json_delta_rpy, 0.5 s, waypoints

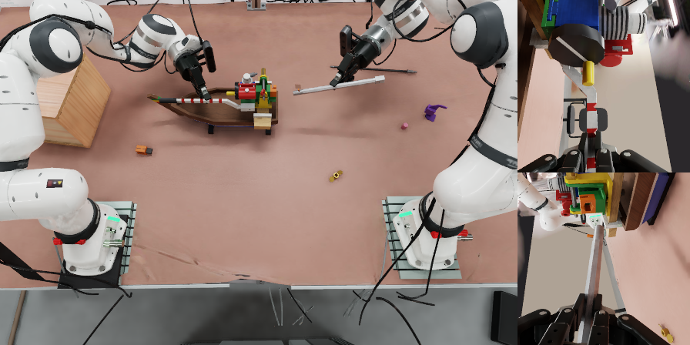R 413 -248 190, -69 70 -20, 1 -26 -97, 16. L 378 164 178, -88 -47 2, 2 -1 100, 12. Camera -225 8 1027, 37 -1 -93, -2 -100 0

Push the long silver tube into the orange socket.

{"right": {"position": {"x": 4.5, "y": 21.8, "z": -17.3}, "rotation": {"roll": 14.5, "pitch": 0.9, "yaw": 0.2}, "grip": 0.00}, "left": {"position": {"x": -0.1, "y": 0.0, "z": -0.1}, "rotation": {"roll": 0.0, "pitch": -0.1, "yaw": 0.0}, "grip": 0.00}}
